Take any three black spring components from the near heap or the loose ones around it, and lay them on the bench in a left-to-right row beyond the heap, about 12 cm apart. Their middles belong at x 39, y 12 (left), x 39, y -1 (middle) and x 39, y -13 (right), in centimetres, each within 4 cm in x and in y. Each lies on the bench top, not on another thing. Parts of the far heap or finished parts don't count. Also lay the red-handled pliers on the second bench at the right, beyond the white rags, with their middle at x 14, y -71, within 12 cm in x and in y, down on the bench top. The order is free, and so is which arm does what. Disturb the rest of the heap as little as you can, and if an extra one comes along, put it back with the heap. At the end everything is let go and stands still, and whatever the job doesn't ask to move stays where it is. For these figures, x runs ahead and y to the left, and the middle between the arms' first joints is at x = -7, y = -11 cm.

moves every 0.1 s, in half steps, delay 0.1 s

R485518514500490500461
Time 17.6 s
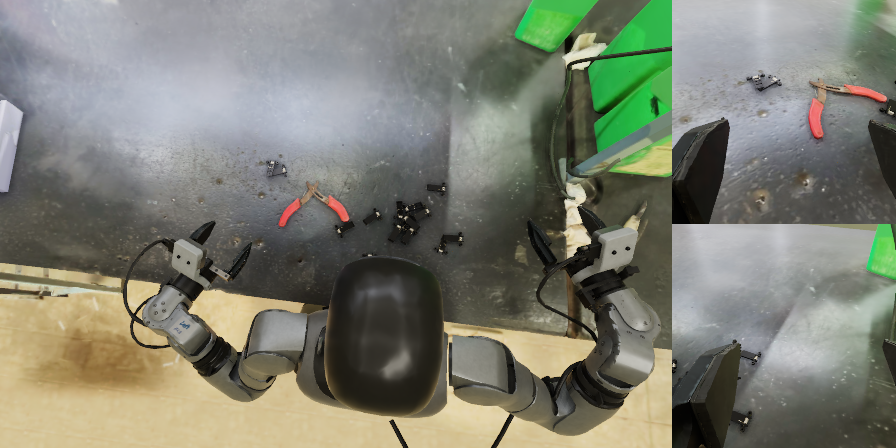C575 R589648292476530592597500526080e589658217 L452674291548526584587492452080e459680224

R468536527498480499461
R459550538495472497476
R455558539493470496495
R453558540493470496500
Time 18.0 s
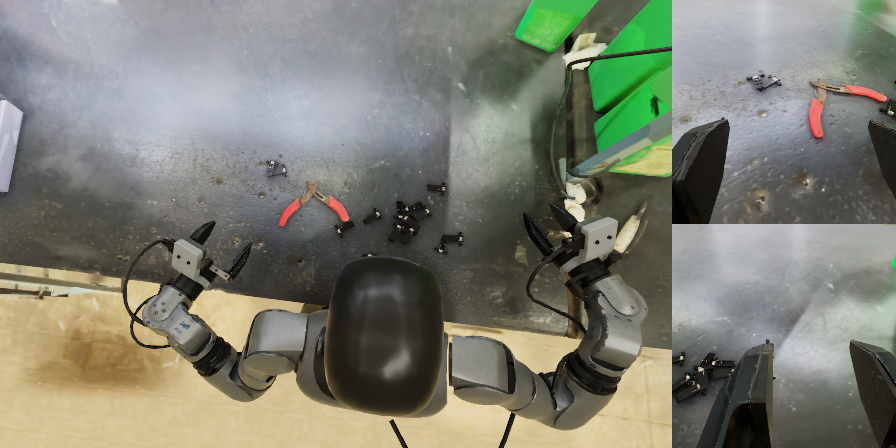C575 R585654297465531588593502536042e589660220 L452674291548526584587492452080e459680224

R453558540492468492500
R453558540489468491500
R458556536487472491500
R457558534487472489500
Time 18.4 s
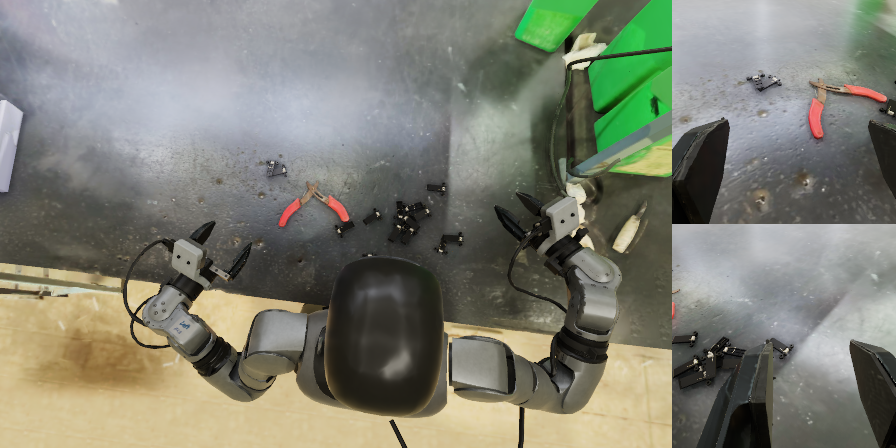C575 R577664304451537579585501553042e591660226 L452674291548526584587492452080e459680224

R456560535484470488500
R461554531486474487500
R462556529484474486500
R461558531483472482500
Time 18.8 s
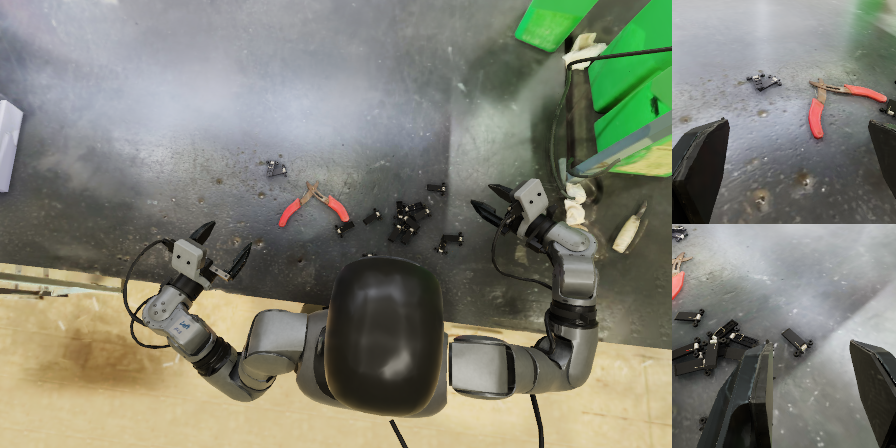C575 R569674310441547566575502566042e592660235 L452674291548526584587492452080e459680224

R468548527487476483500
R473548522487480481500
R473544522487480483500
R471536524490480484500
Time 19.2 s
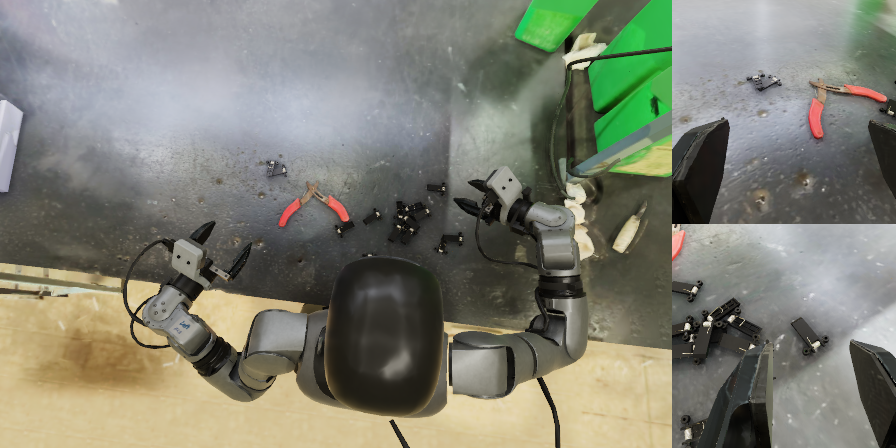C575 R564683315438559552565502576042e591659245 L452674291548526584587492452080e459680224

R482528517492486488500
R485522512495488489500
R485514514497490490500
R484508517500490492500
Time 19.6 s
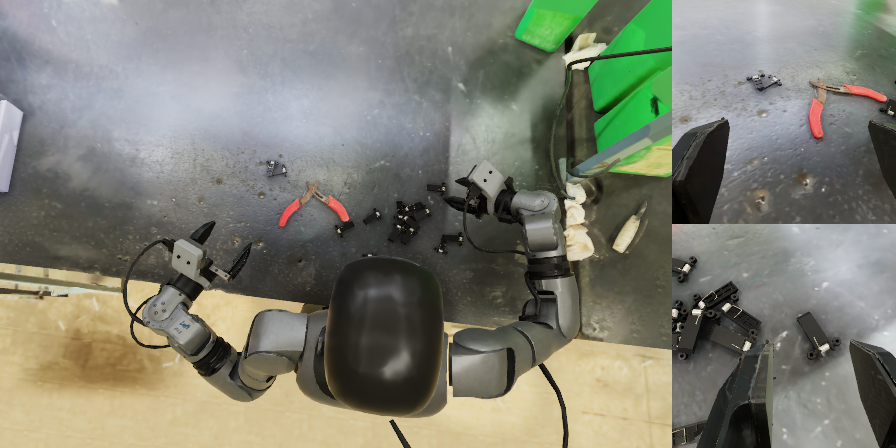C575 R561690317439566543559502581042e589659252 L452674291548526584587492452080e459680224

R487504514500492492500
R487502514500492494500
R487500514500492494500
R487500514500492494500
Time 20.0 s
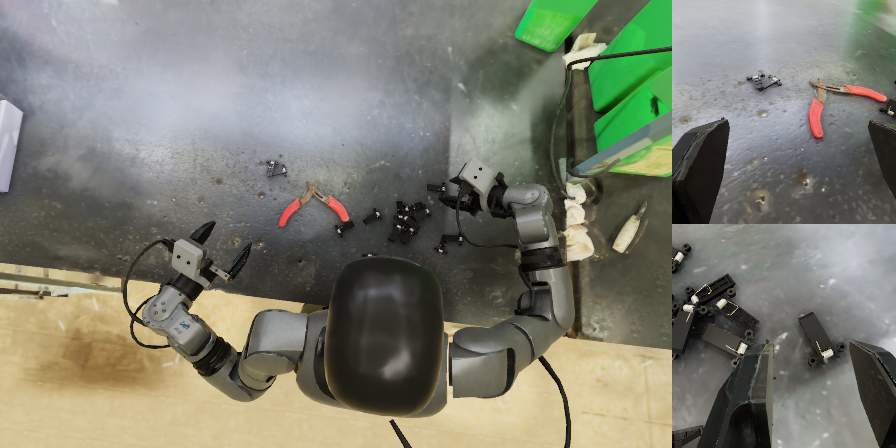C575 R559693318440570538556502583042e588659255 L452674291548526584587492452080e459680224

R489498513500492494500
R491494511503494497500
R494490510
R494486510506498500500
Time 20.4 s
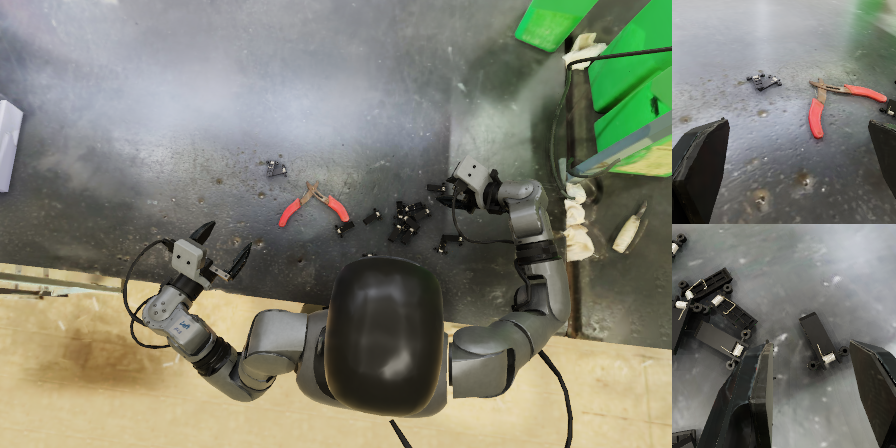C575 R558695319441573535553502585042e587659257 L452674291548526584587492452080e459680224

R494486510
R494486508
R494486508
R494486508
R496488507
R497492505
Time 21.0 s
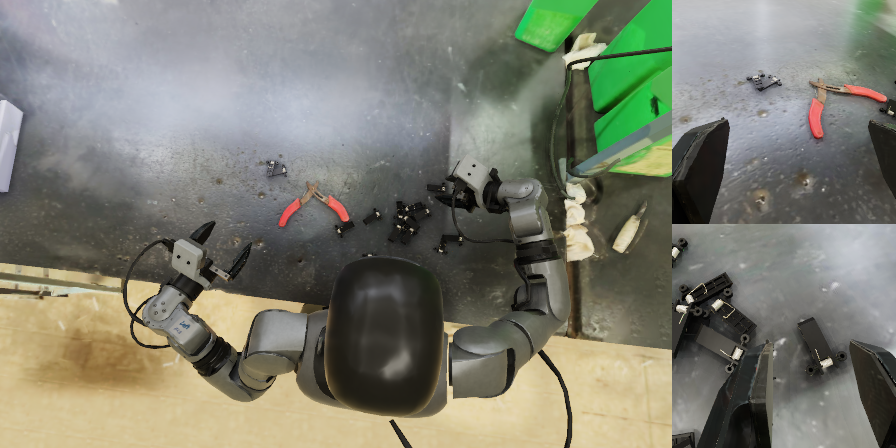C575 R558693320441572536553501585042e587659258 L452674291548526584587492452080e459680224

hold
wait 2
R498522507500498500500
R495544514500496500500
R497556513
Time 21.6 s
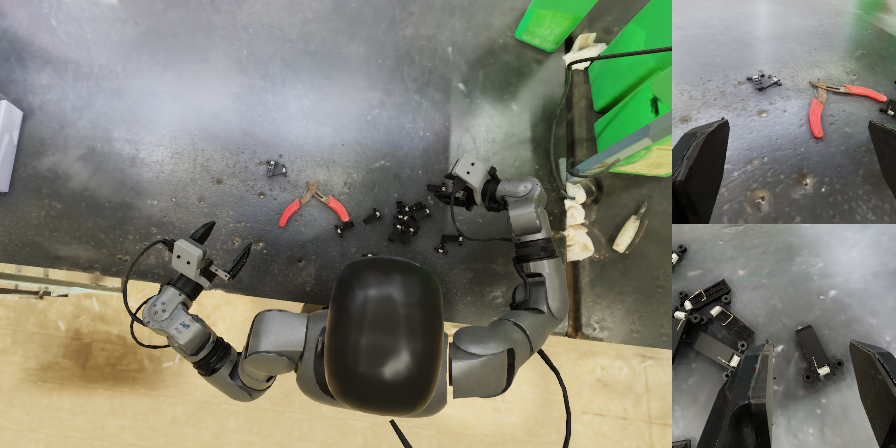C575 R557694321440571536552501585042e586659259 L452674291548526584587492452080e459680224

R503556505498496499500
R504542501
R504532499
R503520497
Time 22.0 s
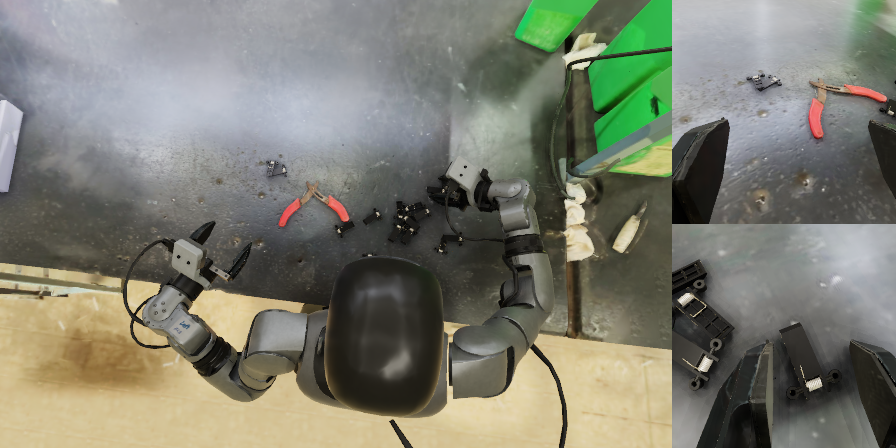C575 R556702323439570535550500587042e583662261 L452674291548526584587492452080e459680224

R504520493
R504518491495502497460
R504518491493502498460
R503518489493502498473
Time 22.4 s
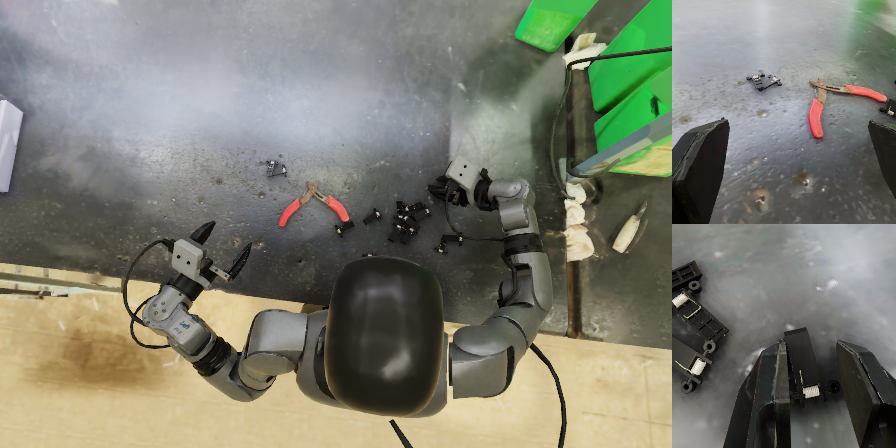C575 R556702324438570536550499587020e582662261 L452674291548526584587492452080e459680224

R503518489493500498488
R503518489493500498488
R503518489493502498488
R504500491493502498490
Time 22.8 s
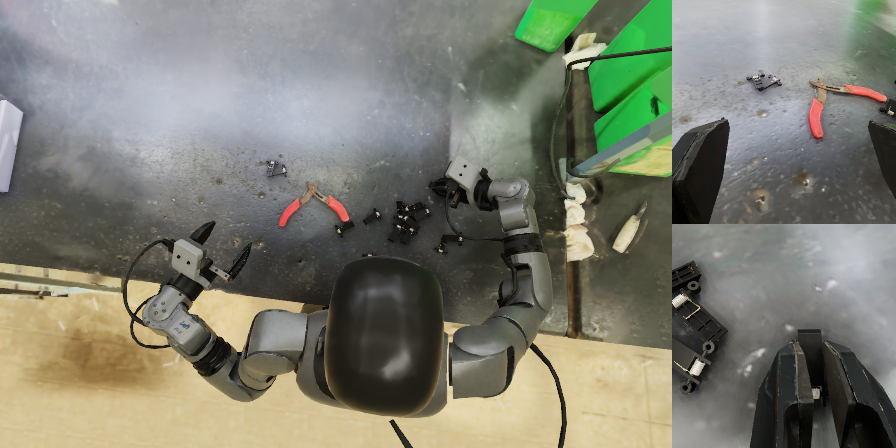C575 R556702324438570536550498587012e582662261 L452674291548526584587492452080e459680224

R503480489493502498490
R503454489
R499430496
R494446502
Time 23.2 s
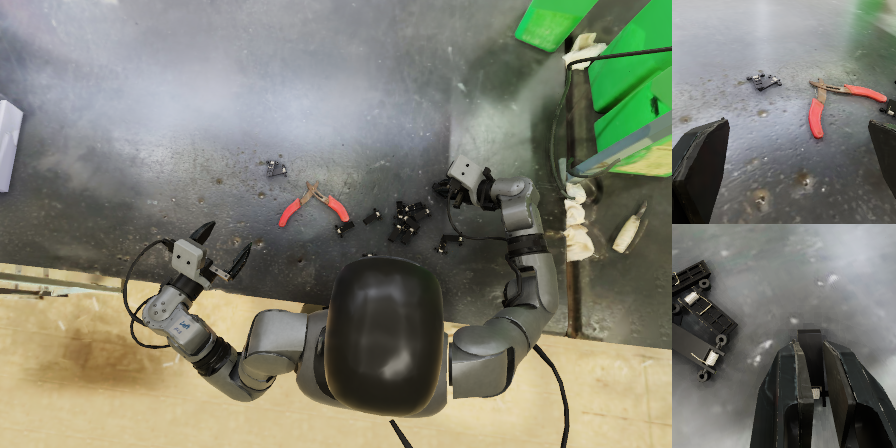C575 R557698322441573534551501586012e584661260 L452674291548526584587492452080e459680224

R494470502
R498490501
R498490501
R501492502
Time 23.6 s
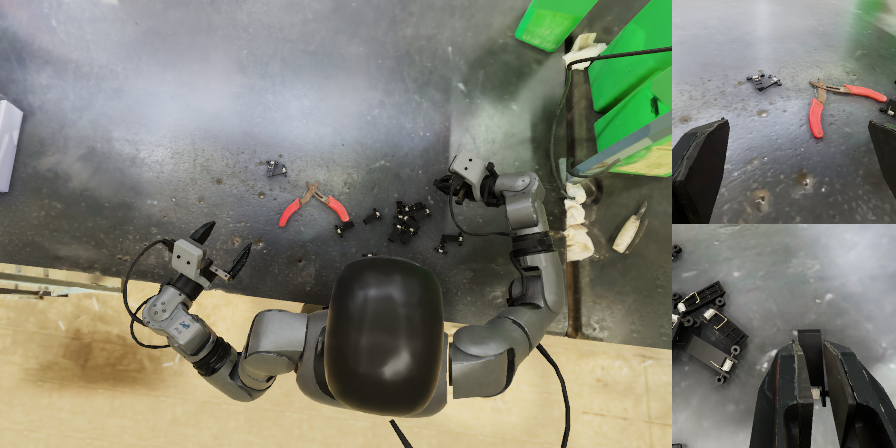C575 R556694322440572534551501586013e585659261 L452674291548526584587492452080e459680224

R501492502
R501494502
R501496502
hold
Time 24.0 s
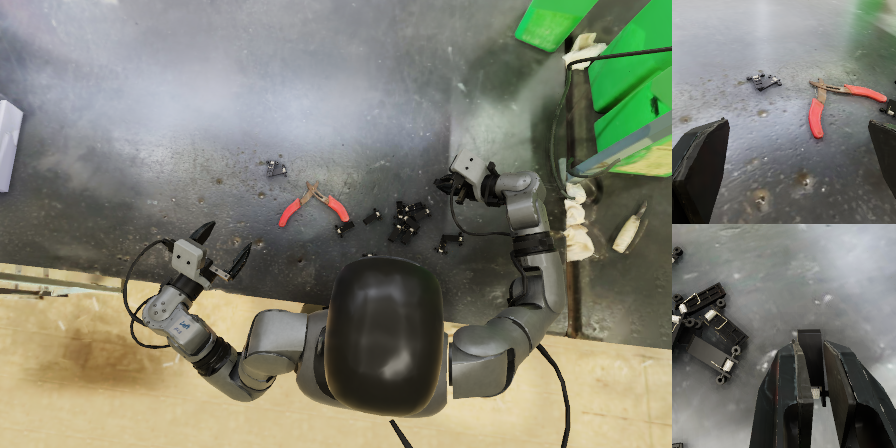C575 R557693322440572534551501586013e585658261 L452674291548526584587492452080e459680224

hold
hold
hold
R486498518501512502490
R471496537501524502490
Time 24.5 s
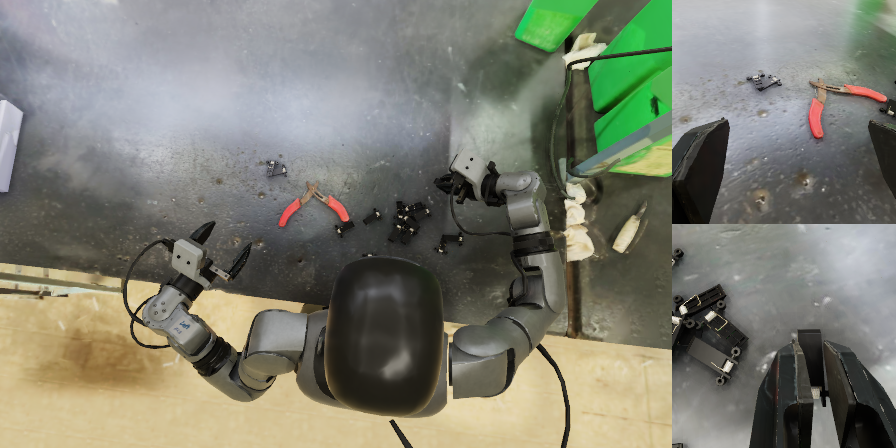C575 R556693323440572535551501586013e585659261 L452674291548526584587492452080e459680224

R457496555501536504490
R450496561501540504490
R469500539501528502490
R471502539500528500490
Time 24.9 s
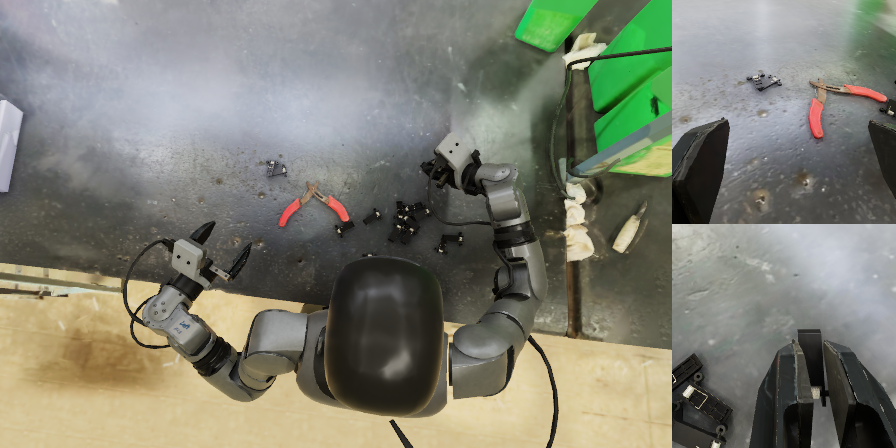C575 R549691332446570547566501575013e579661266 L452674291548526584587492452080e459680224

R464502549502534499490
R467502538501526502490
R477510539499530498490
R470510552501536498490
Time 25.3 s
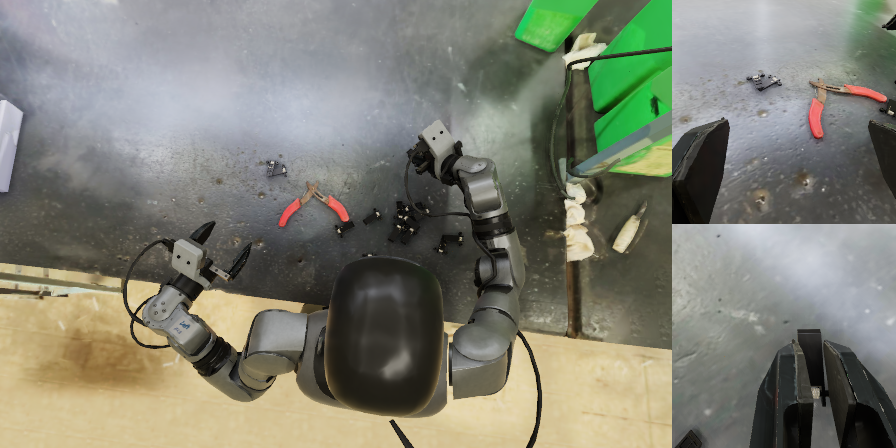C575 R543691340454568557578501562013e572663271 L452674291548526584587492452080e459680224

R469508537502526499490
R483516538501528498490
R479520539503528495490
R467522540501526498490
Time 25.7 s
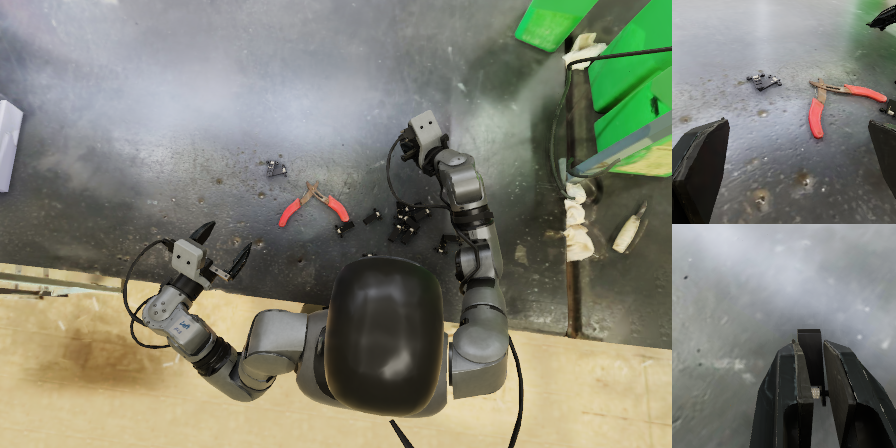C575 R537693347464567565588502547013e563663275 L452674291548526584587492452080e459680224

R482522532503520495490
R489526522503514495490
R490524515503508495490
R485518514503504495490
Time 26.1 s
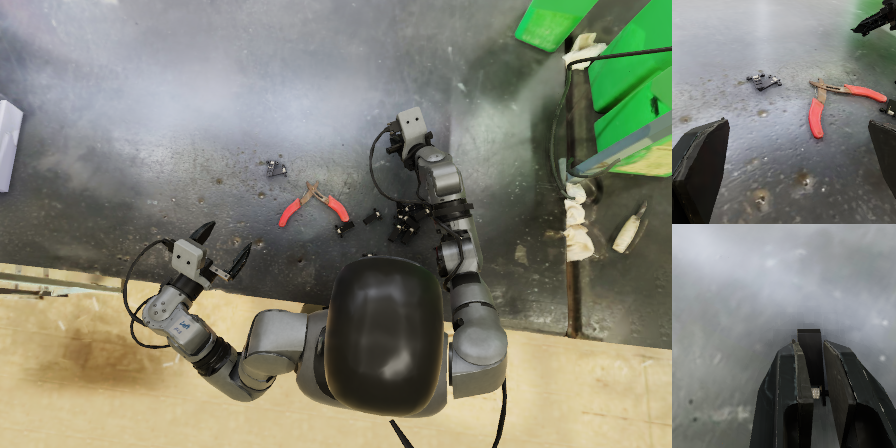C575 R534697352472567569593503536013e555663277 L452674291548526584587492452080e459680224

R485512512503504495490
R487508506
R490508503503498495490
R490508501505496495490
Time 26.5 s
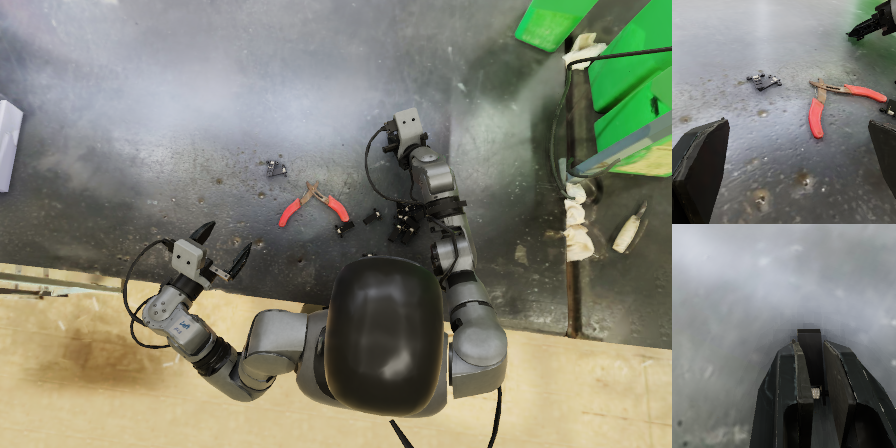C575 R533700353475567570595502532013e553662278 L452674291548526584587492452080e459680224

R487514499503496495490
R485512500503494495490
R487510499501494496522
R489504499503494495522
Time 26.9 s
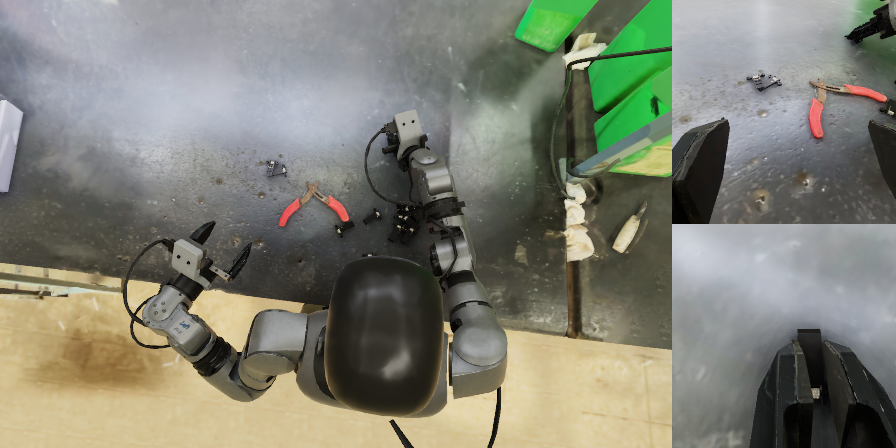C575 R534702354475566571595502532015e553663278 L452674291548526584587492452080e459680224

R489504497500496494517
R489504497500496494500
R489504497500496494500
R489504497500496494500
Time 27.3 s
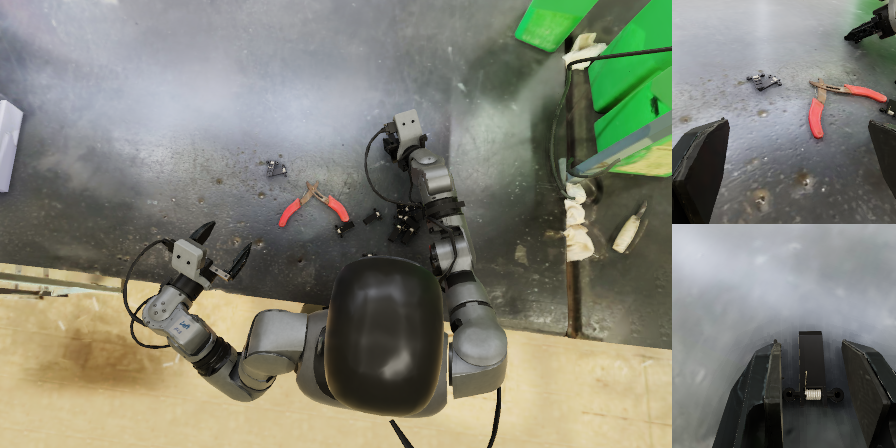C575 R533702354475566571595502532034e553663278 L452674291548526584587492452080e459680224

R491502496499496496500
R493502496
R493502496
R495502497
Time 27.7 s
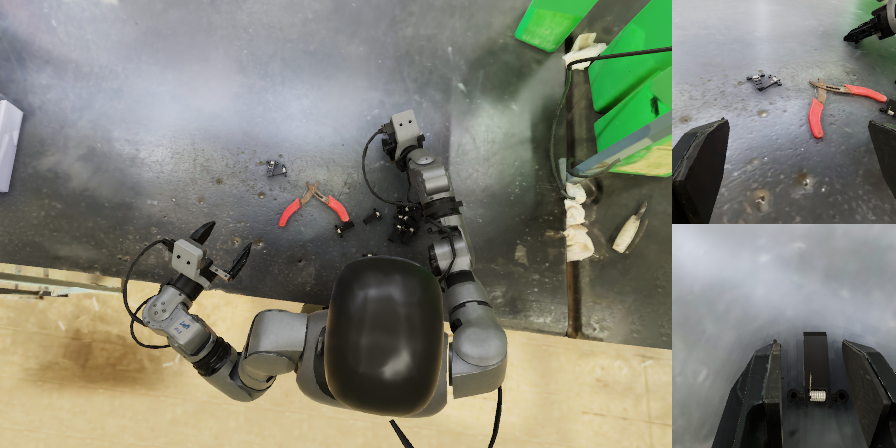C575 R533702354476566571594500533034e552663278 L452674291548526584587492452080e459680224

hold
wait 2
R497478497
R497454497500498500500
R483430476502486499510
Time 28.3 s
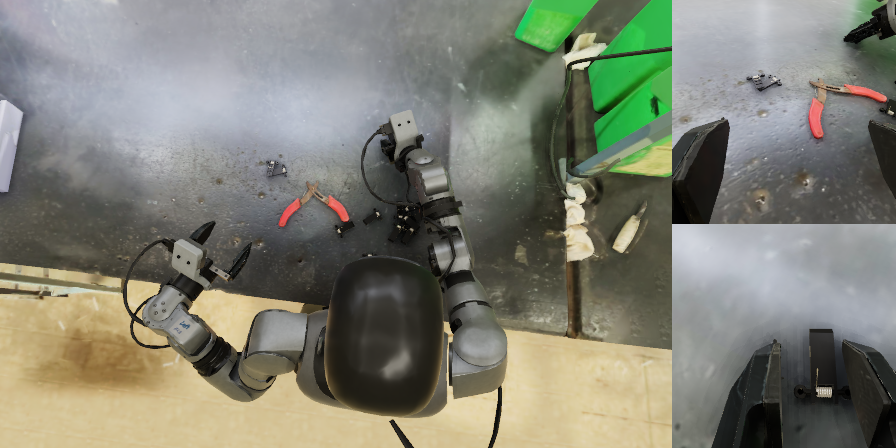C575 R532701353475567569594500534034e552663277 L452674291548526584587492452080e459680224

R472416458504476501510
R455438442504468501505
R449468435502464501500
R461486446502472501500
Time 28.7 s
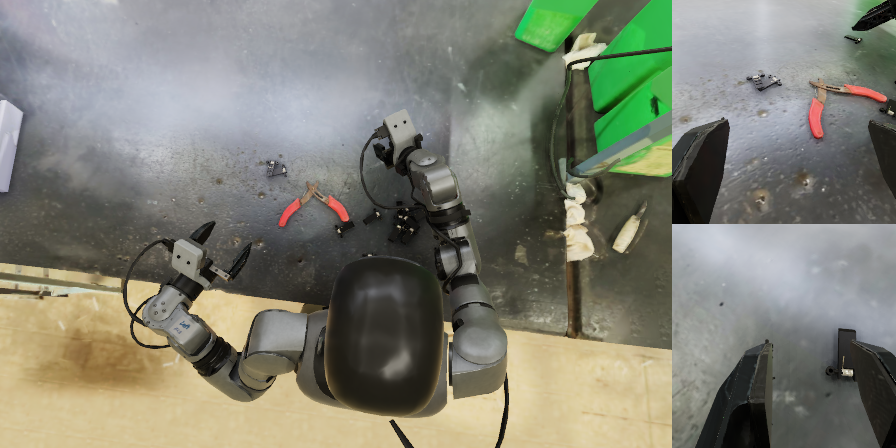C575 R526691345465568565588500547043e556665276 L452674291548526584587492452080e459680224

R461490448504472501500
R458496445504470501500
R464496452504472501500
R462498450505472503500
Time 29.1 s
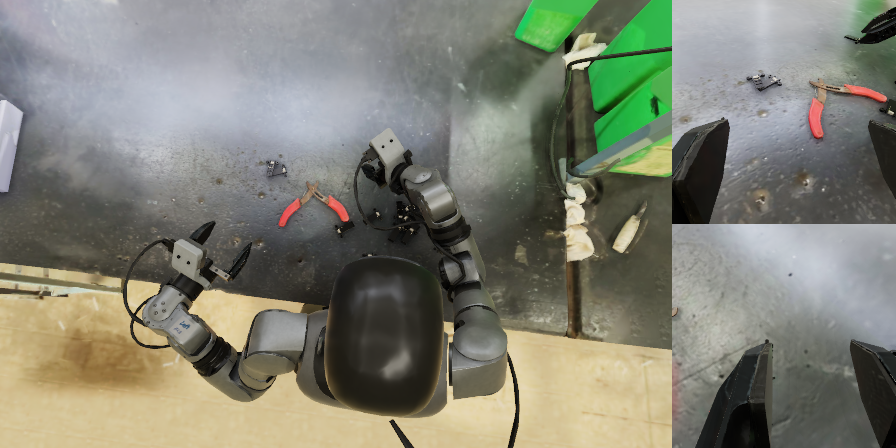C575 R519691334453568557578500563043e558669272 L452674291548527584587492452080e459680224

R458502445503470503500
R464502452503474503500
R465502454505474503500
R468502457505476503500
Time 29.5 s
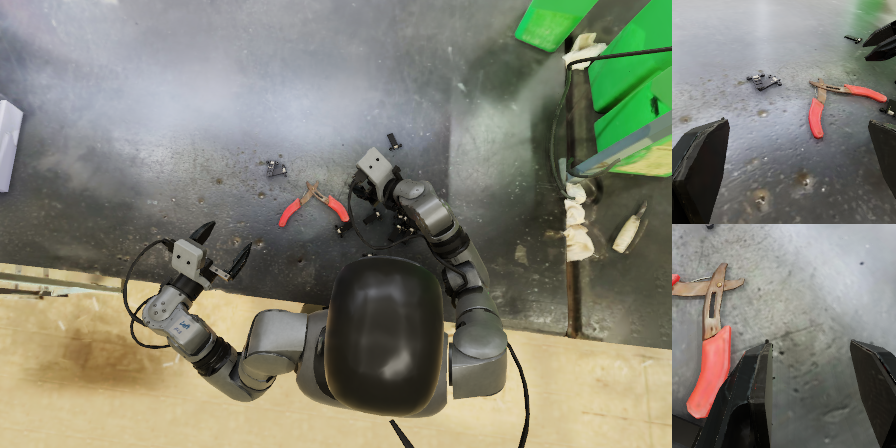C575 R512693324444567548565501576043e560671269 L452674291548526584587492452080e459680224

R471502460505478503500
R475500469503482503500
R481500476502486501500
R487498483502490501500
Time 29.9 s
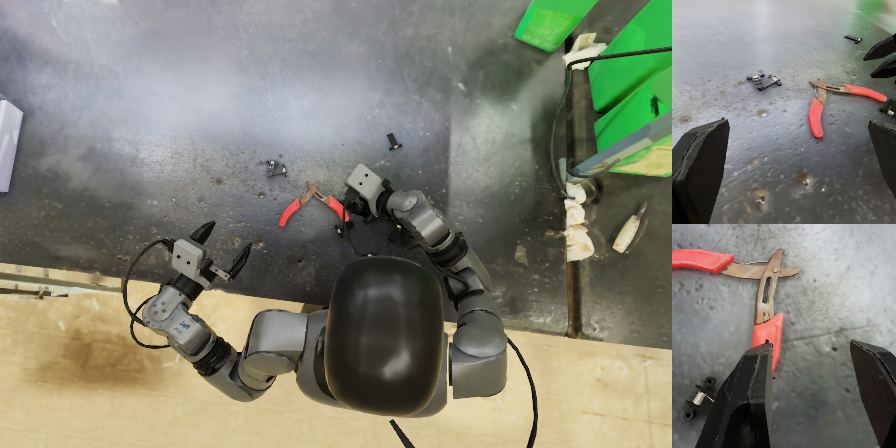C575 R506695317438567540554501584043e562672268 L452674291548526584587492452080e459680224

R490498486503492503500
R493498489503494503500
R494498491503496503500
R494496493503496503500
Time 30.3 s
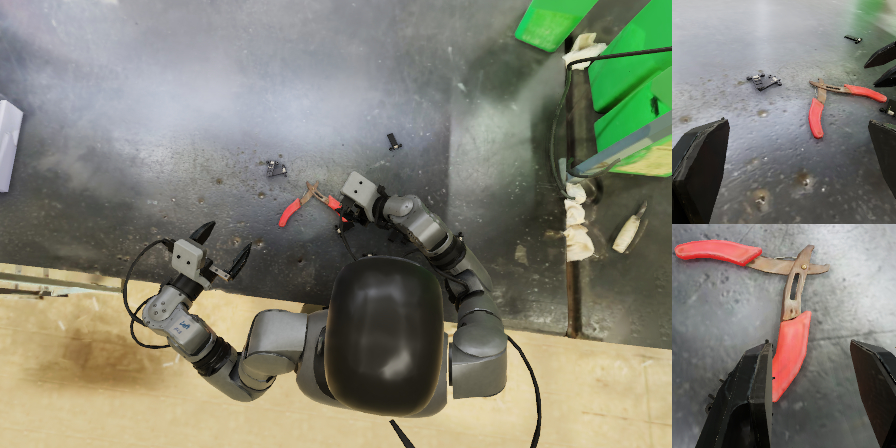C575 R504695313435567536549501587043e562672267 L452674291548527584587492452080e459680224

R494496493503496503500
R495496497
R499496502
R502494506
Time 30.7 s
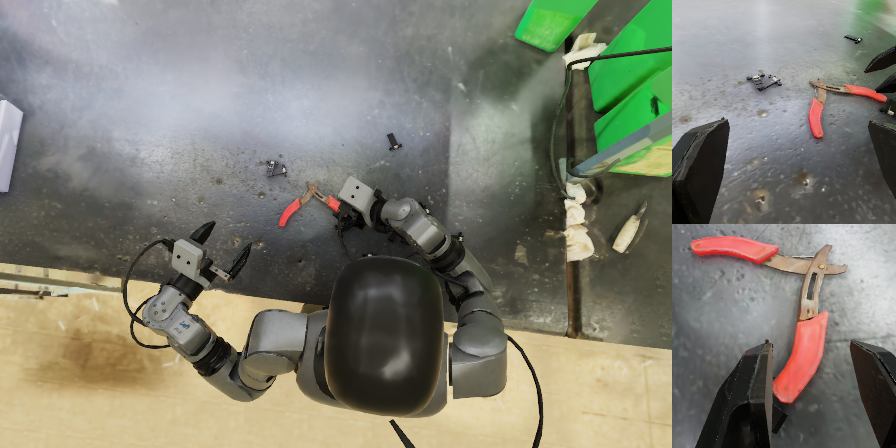C575 R502696311434567534546500589043e562673267 L452674291548527584587492452080e459680224

R502494508
R502494508
R504494507
R504494507
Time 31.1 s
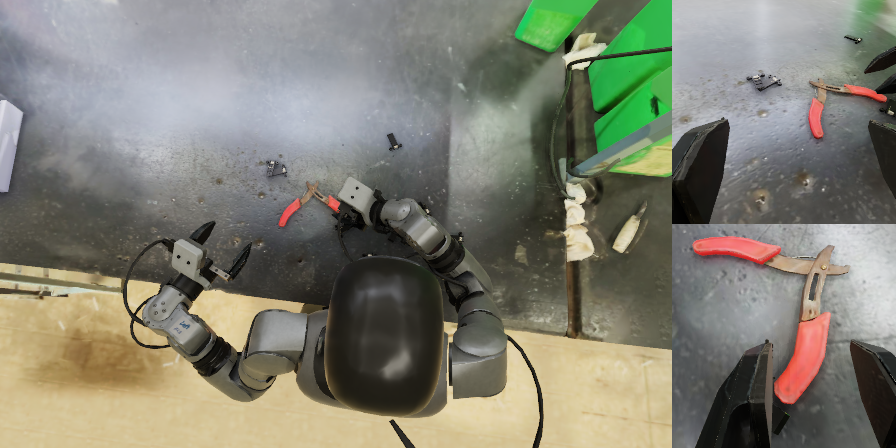C575 R502696311434567534546500589043e562673267 L452674291548527584587492452080e459680224

R503494505
R501496504
hold
hold
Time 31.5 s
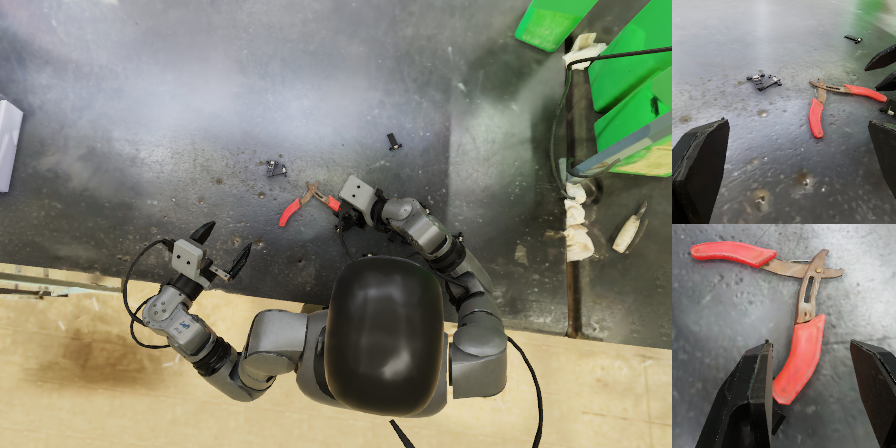C575 R502695311433566535547500588043e562673266 L452674291548527584587492452080e459680224

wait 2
R489518505
R478536510
R480548512
R486548508
R495538505
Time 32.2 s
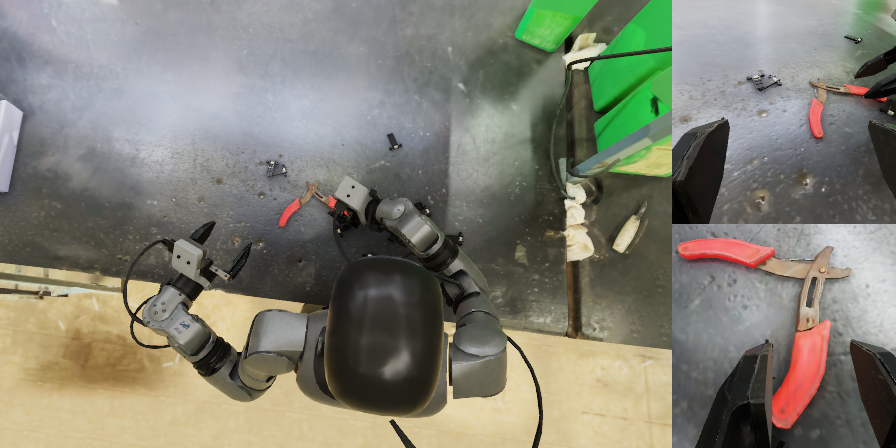C575 R500700313433565535547501588043e560674266 L452674291548527584587492452080e459680224

R496530501
R501524498
R504524493495502495500
R506522492494502493460
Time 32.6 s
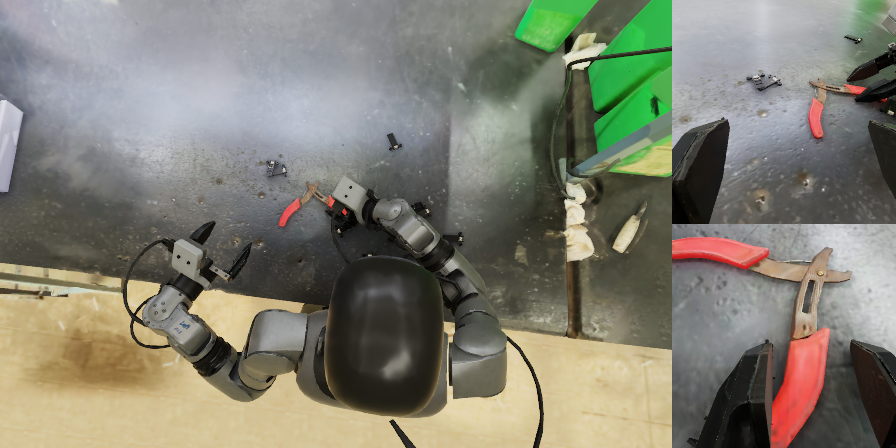C575 R498702315431563537546499589043e560674265 L452674291548527584587492452080e459680224

R508522492492502494460
R508522492492502494472
R510522491492502494479
R508522492494502493479
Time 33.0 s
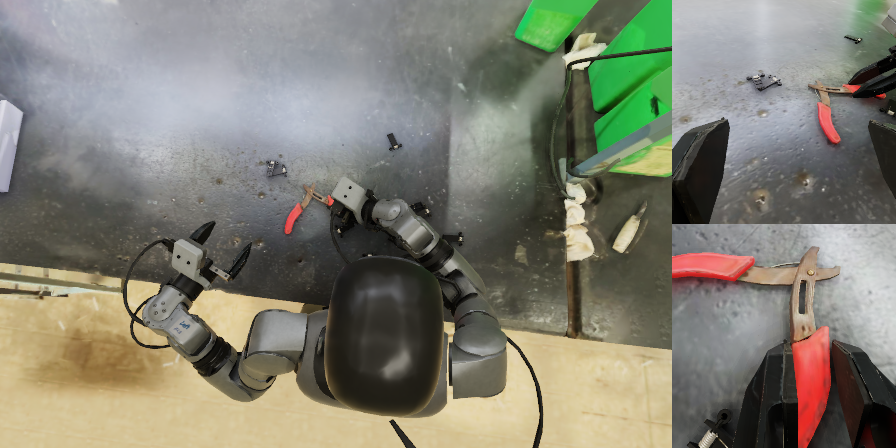C575 R498702315432563537547499588022e559674265 L452674291548527584587492452080e459680224

R508522492494502493479
R508502492494502493490
R508484492492500494490
R508458492493500496490
R503434495
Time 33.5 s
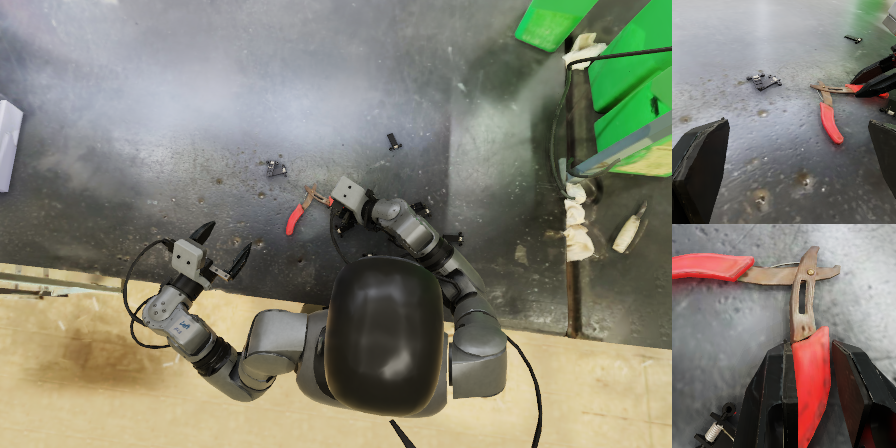C575 R499701314434566536548500588022e559674266 L452674291548527584587492452080e459680224

R496442499
R496468499
R494488500
R492488500
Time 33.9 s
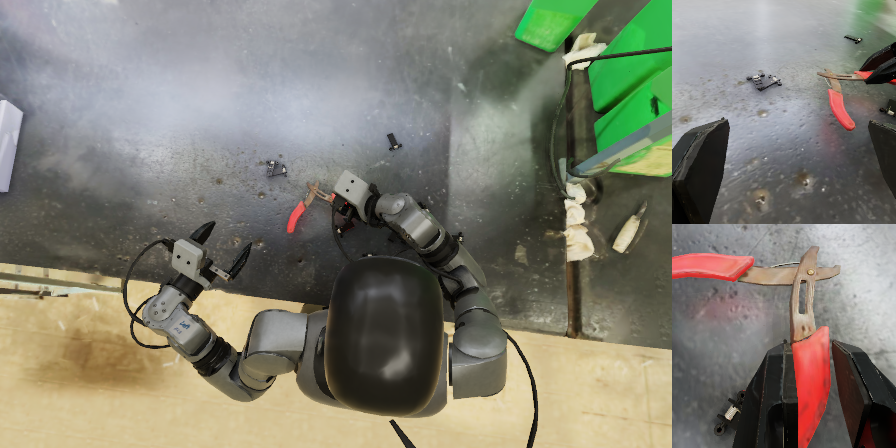C575 R500695313435568535548501588022e559672269 L452674291548527584587492452080e459680224

R494490502
R494488502
R494490502
R496492501
R496496501
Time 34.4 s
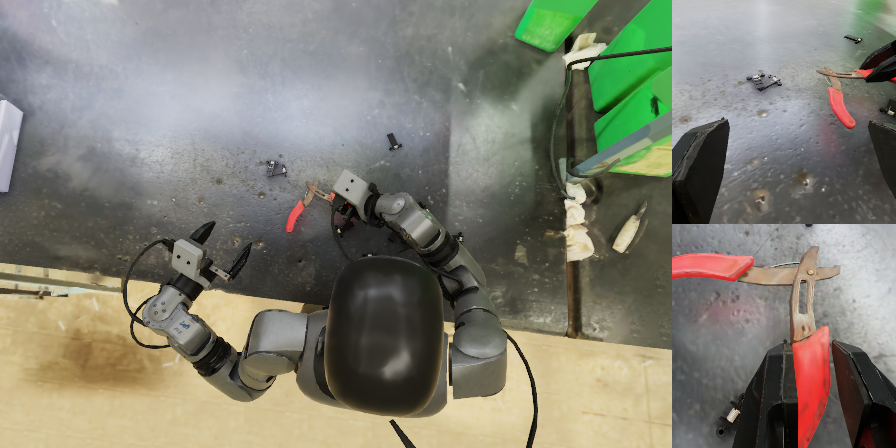C575 R500694314434567535548501588022e559672269 L452674291548527584587492452080e459680224

hold
hold
hold
hold
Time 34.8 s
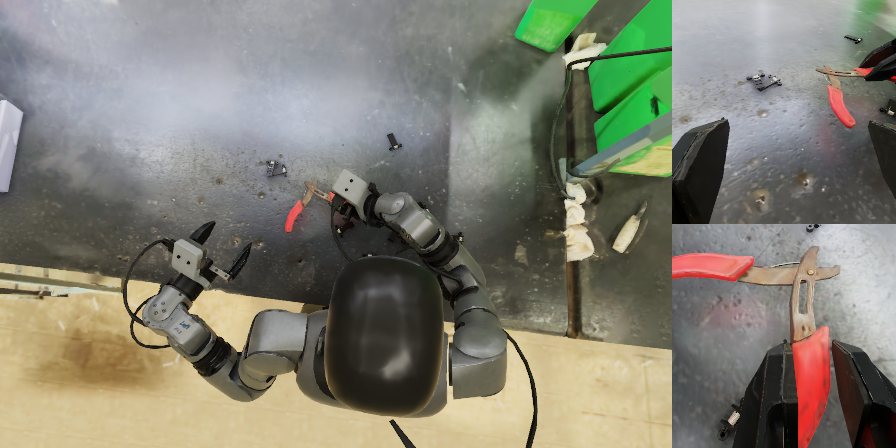C575 R499693314434566535547500588022e559672269 L452674291548527584587492452080e459680224

R524496489503504503490
R549488481504506507490
R567480472507508511490
R571476470507510511490
R570476467507510511490
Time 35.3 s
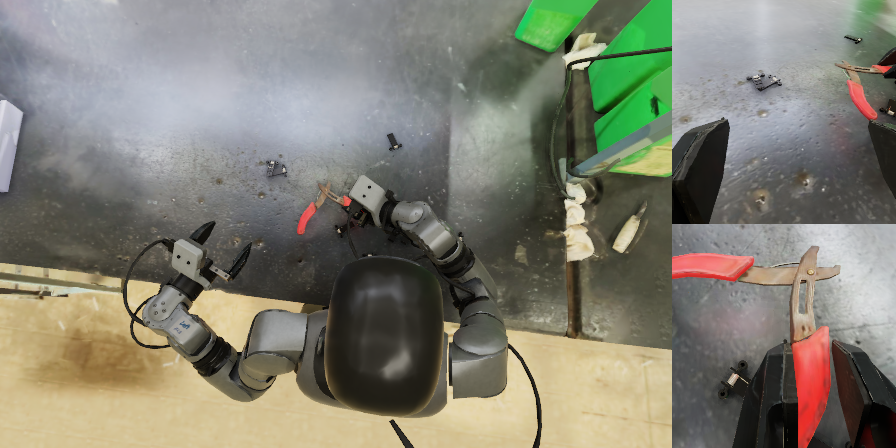C575 R508692310433563540552501586022e565674263 L452674291548527584587492452080e459680224

R548480477506506507490
R550482478506508507490
R562486475504512507490
R577486471504516507490
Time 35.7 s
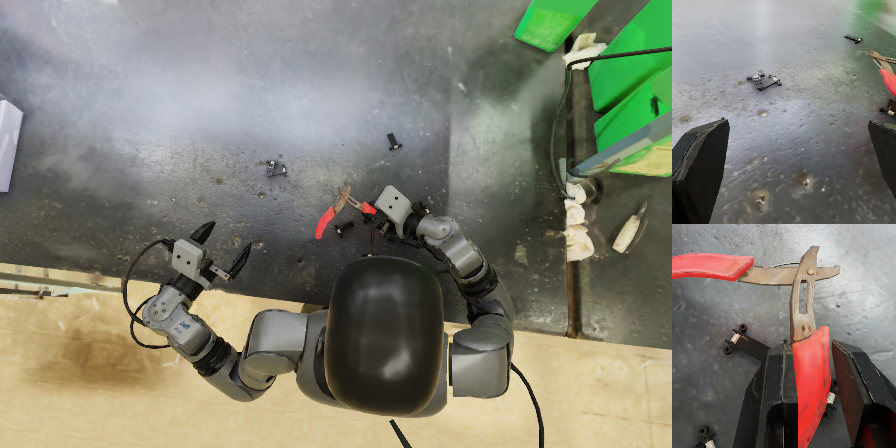C575 R518689306433558546557501582022e573675254 L452674291548527584587492452080e459680224

R552484480505512505490
R552484480505514505490
R563490473503516503490
R578492468502520501490
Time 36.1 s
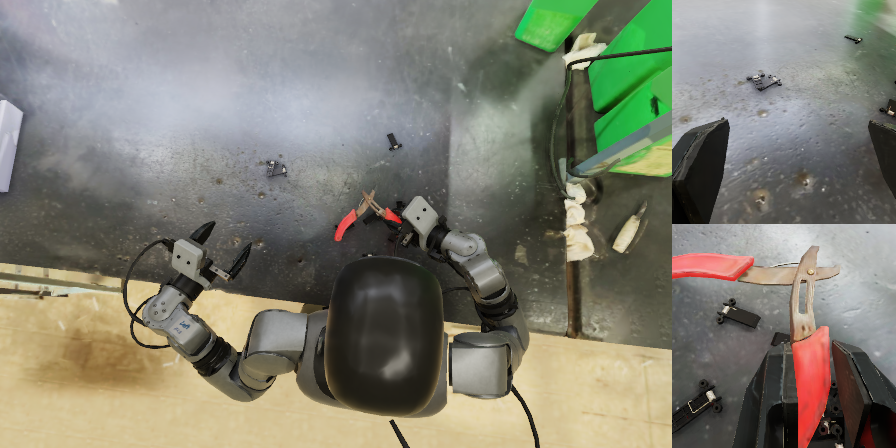C575 R529687302435555553564501577022e578675243 L452674291548527584587492452080e459680224

R556490479504514501490
R556490479504516501490e520478437
R565494474502520501490e518474427
R577494469502524501490
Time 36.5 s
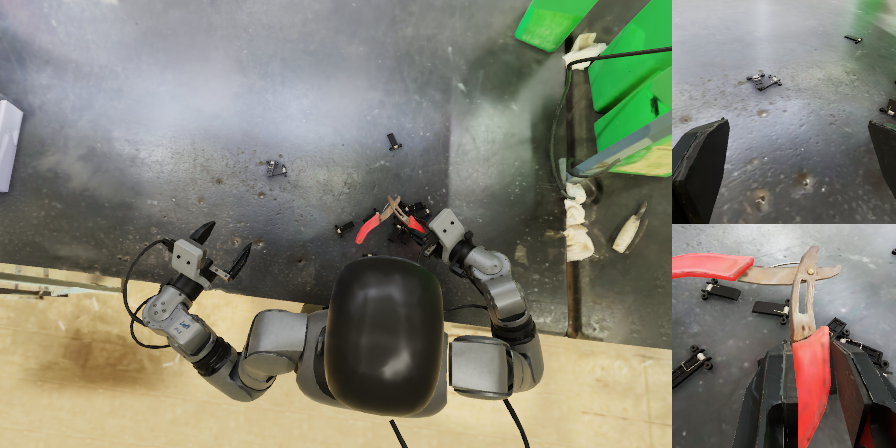C575 R541686297441553561572501569022e581673231 L452674291548527584587492452080e459680224

R555490481504518501490
R559492480504518499490
R565498474499522498490
R580500466498528499490
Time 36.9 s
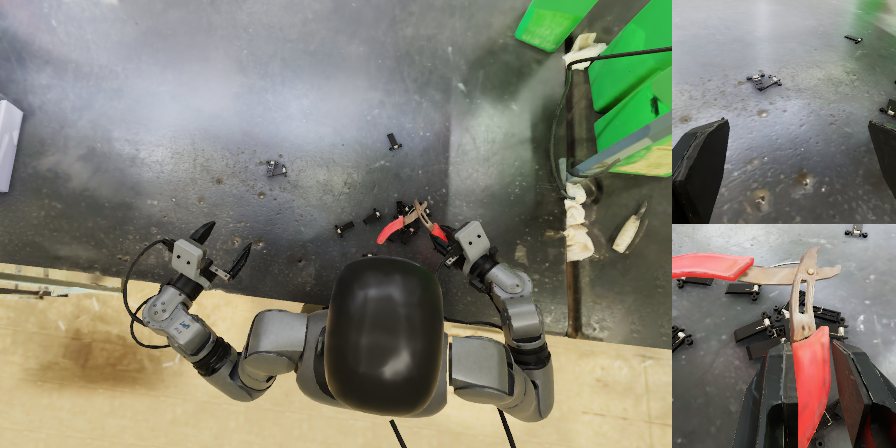C575 R552685293450552569581501559022e582670219 L452674291548527584587492452080e459680224

R558498478499520498490e497472451
R560498476499520498490e496470454
R567504473498524499490
R582504467498532499490
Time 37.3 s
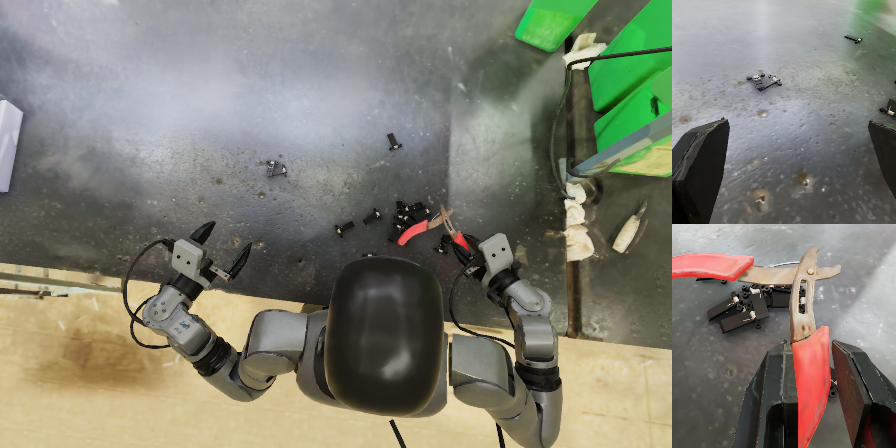C575 R563684289460552576588500547022e580666211 L452674291548527584587492452080e459680224

R556504477498520499490
R558504476496522499490
R566508470494526500490
R577510465492532500490e487476468
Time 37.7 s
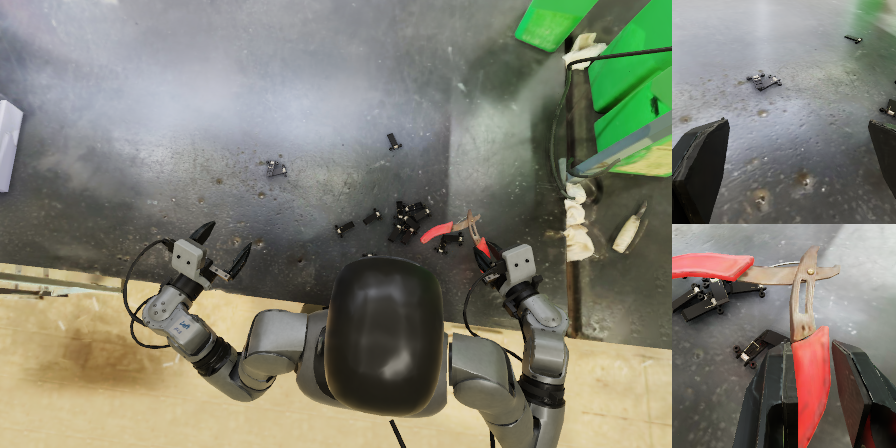C575 R574684286472551581594499533022e577664205 L452674291548527584587492452080e459680224

R581510463494532500490e490476472
R583508463494534500490
R579508464493532498490
R579510462491532498490
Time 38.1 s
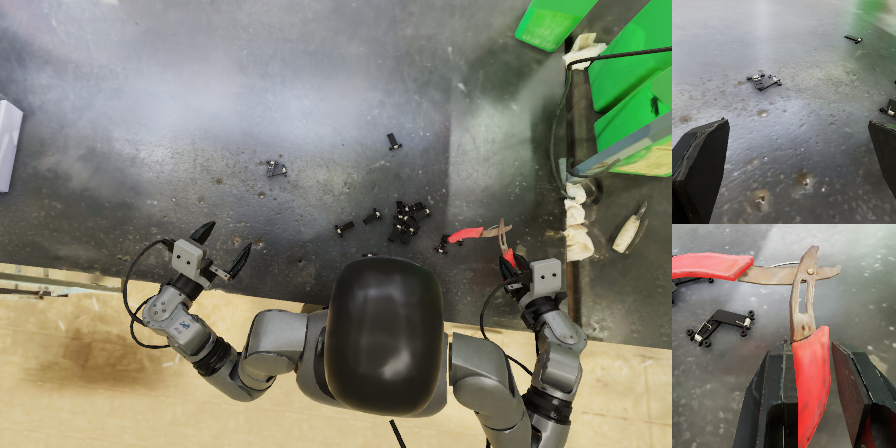C575 R586684281487552584599500515022e574662201 L452674291548527584587492452080e459680224

R583512461490536501490
R578512460490534501490
R578512458490534501490
R582512457490536501490
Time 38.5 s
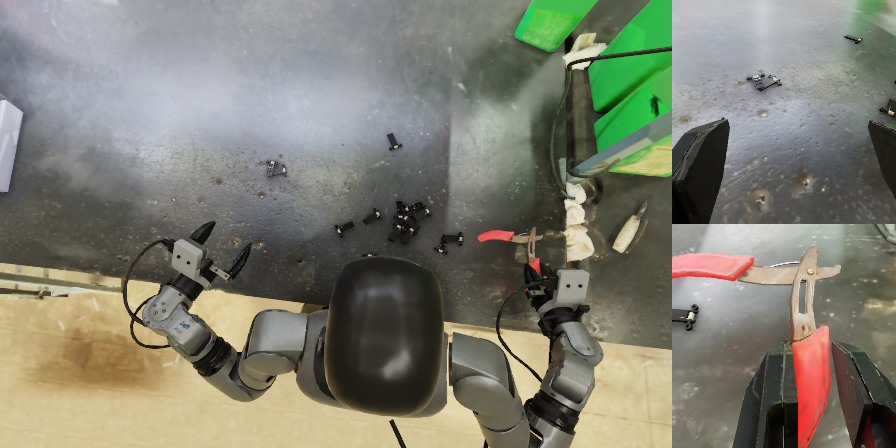C575 R599685277502554584600500497022e573661200 L452674291548527584587492452080e459680224

R577514456490534501490
R577514456490534501490
R581514455490536501490
R576512459490534501490
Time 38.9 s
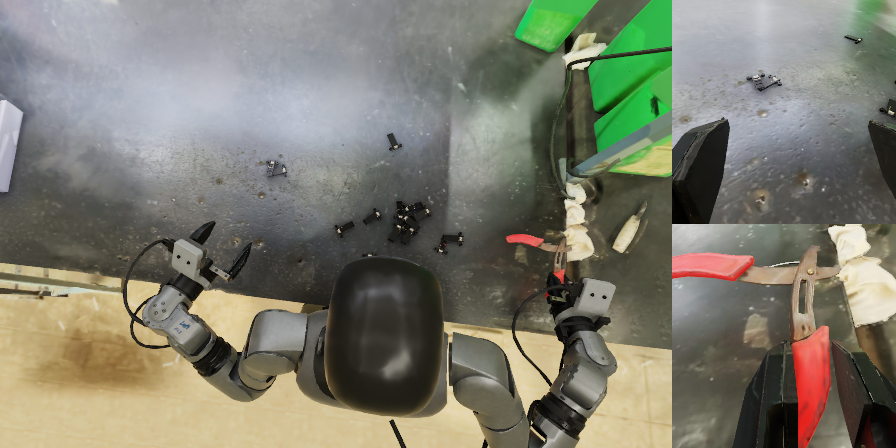C575 R611687272518556581597501478022e574662201 L452674291548527584587492452080e459680224

R577512456490534501490
R583512455488534501490
R577512454490532501490
R579514454490534501490
